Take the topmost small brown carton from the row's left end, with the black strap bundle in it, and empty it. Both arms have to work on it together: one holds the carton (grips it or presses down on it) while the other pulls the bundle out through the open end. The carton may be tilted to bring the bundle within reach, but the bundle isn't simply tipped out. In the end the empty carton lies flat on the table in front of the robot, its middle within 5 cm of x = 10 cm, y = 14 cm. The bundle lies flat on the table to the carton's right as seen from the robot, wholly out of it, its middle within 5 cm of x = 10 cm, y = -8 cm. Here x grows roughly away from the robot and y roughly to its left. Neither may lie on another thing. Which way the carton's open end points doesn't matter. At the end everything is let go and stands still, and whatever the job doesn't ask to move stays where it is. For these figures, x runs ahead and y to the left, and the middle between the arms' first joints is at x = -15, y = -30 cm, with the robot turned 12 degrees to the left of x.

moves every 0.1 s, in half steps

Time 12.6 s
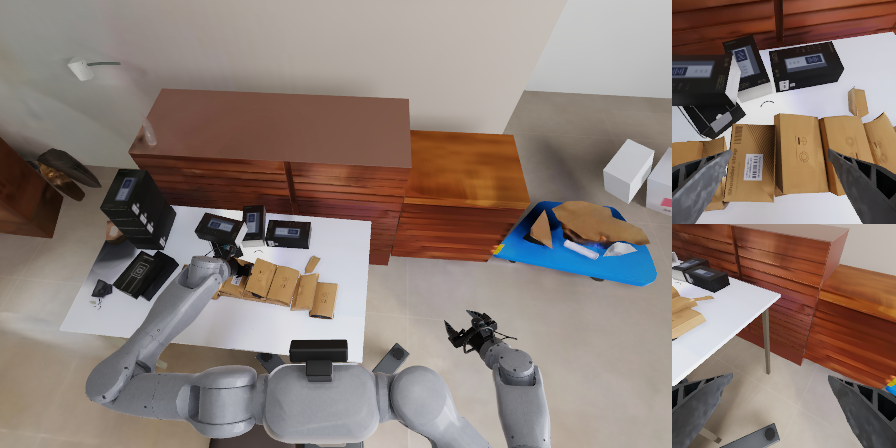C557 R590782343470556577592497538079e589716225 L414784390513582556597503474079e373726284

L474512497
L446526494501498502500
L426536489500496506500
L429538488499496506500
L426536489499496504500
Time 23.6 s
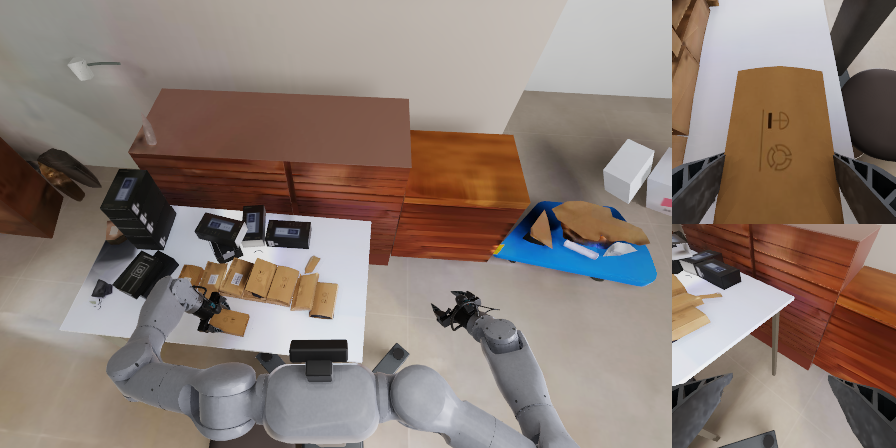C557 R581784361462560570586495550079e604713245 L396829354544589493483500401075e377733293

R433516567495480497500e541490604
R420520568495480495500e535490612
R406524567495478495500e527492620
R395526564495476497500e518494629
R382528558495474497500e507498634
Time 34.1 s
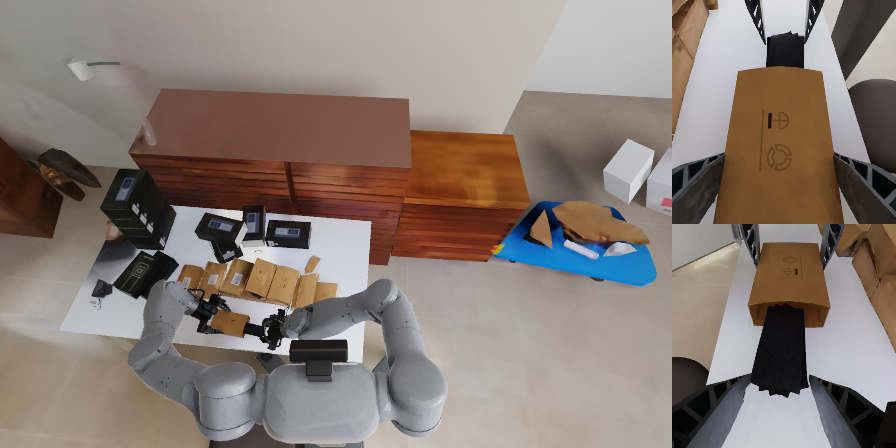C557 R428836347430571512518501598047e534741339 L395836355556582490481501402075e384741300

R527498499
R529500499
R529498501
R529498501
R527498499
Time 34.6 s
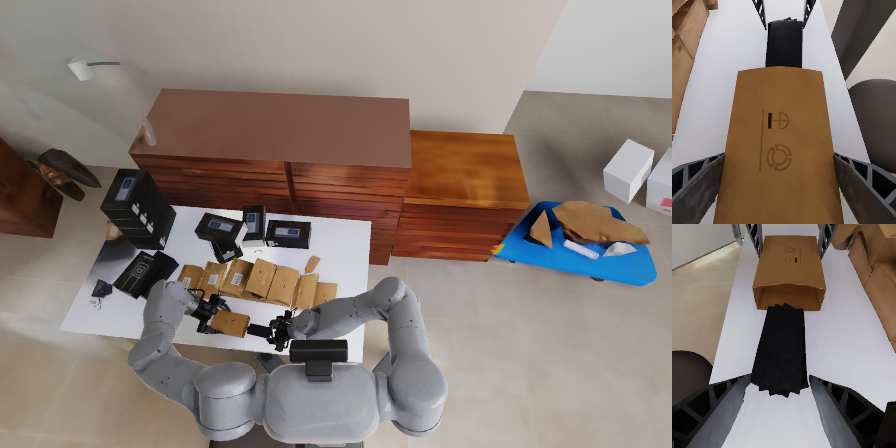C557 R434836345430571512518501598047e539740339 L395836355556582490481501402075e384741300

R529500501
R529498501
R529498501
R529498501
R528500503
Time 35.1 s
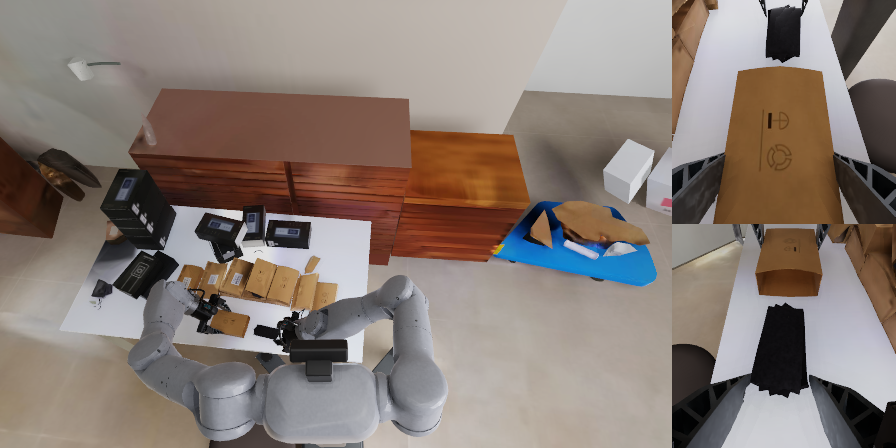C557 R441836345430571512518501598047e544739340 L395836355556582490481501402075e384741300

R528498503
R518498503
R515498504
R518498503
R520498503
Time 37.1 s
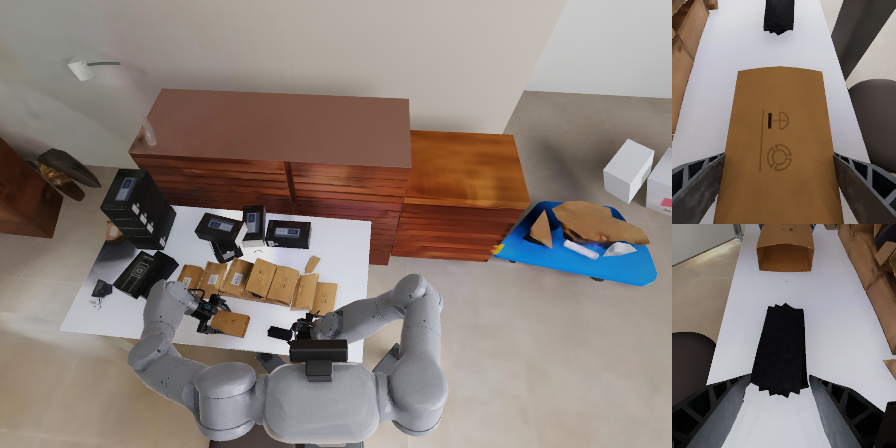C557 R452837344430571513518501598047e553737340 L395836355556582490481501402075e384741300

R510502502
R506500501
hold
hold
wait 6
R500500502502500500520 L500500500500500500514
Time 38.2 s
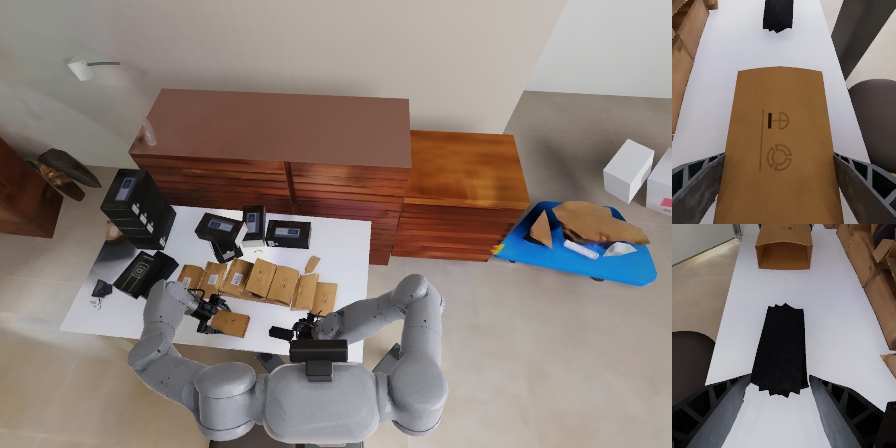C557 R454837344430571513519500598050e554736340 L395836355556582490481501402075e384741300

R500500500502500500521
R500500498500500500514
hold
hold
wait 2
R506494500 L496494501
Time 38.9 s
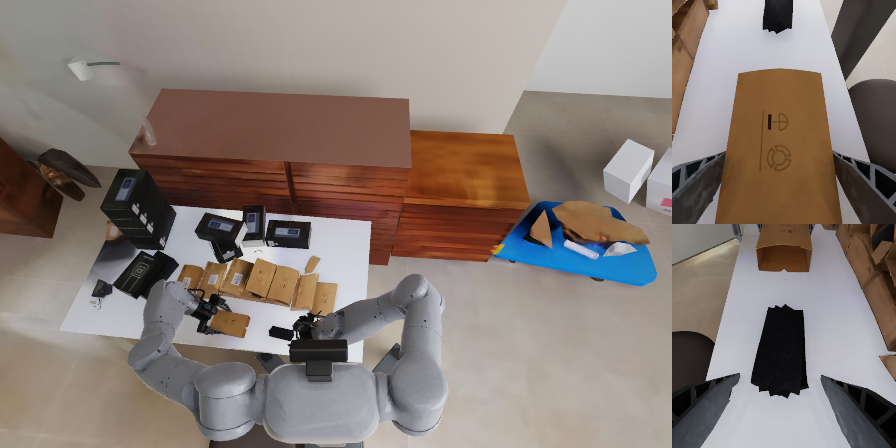C557 R454837344430570513519500598066e554736340 L395836355556582490481501402078e383741300

R513488497 L489486501
R517484498 L484480504
R518484501 L484478504
R518484501 L484478504
R518484501 L484478504
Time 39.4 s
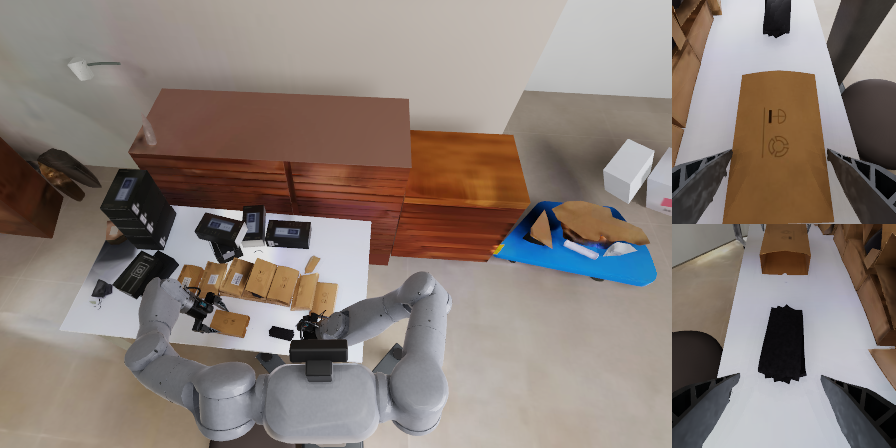C557 R457833343430570513519500598066e558733340 L392831355556582490481500402078e382739300

R516484500 L486478505
R516484500 L484480504e492478506
R516484500 L484478504e492478508
R518484501 L481480503
R518484501 L483480504
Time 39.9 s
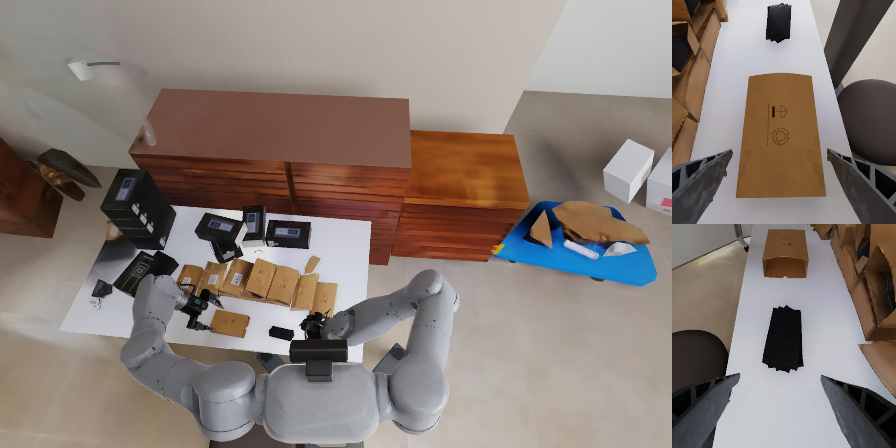C557 R461829342430570513519500598066e562730340 L389826356556582490481500402078e381735301

R518484501 L485480502
R510490501 L489486503
R503496503 L495494503
hold
hold
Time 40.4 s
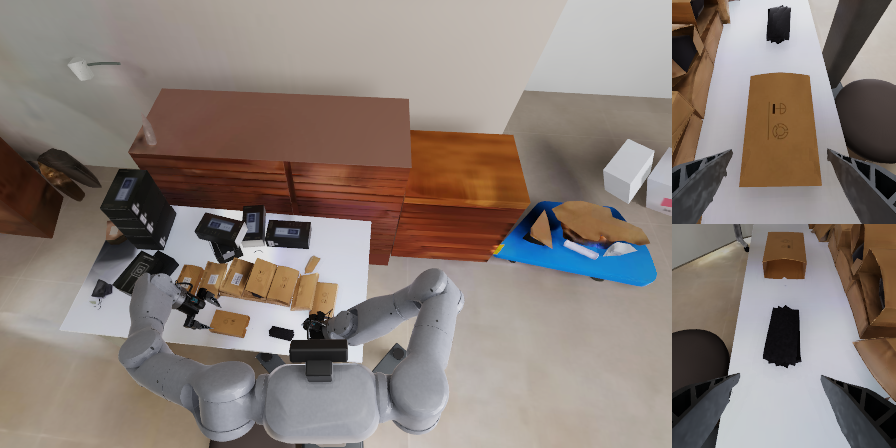C557 R463827342430570513519500598066e564728339 L387825356556583490481500402078e381734301

hold
hold
hold
hold
hold
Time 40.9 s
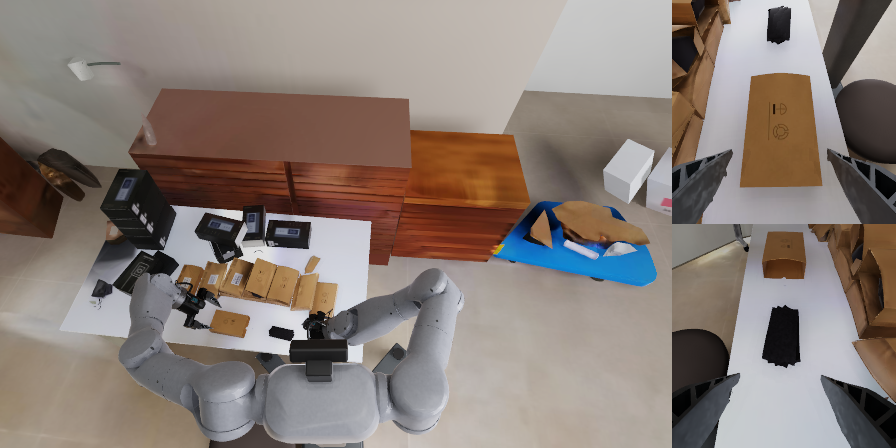C557 R463827342430570513519500598066e564728340 L387825356556582490481501402078e381734301

hold
hold
hold
hold
hold
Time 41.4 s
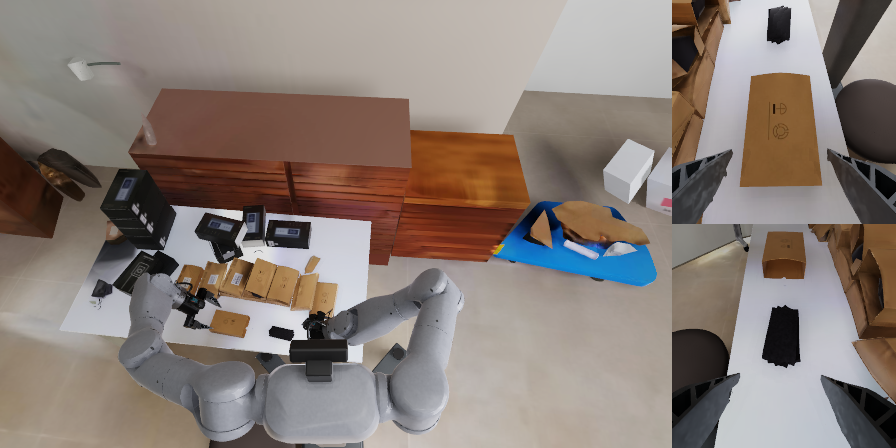C557 R463827342430570513519500598066e564728340 L387824356556582490481501402078e381734301

done
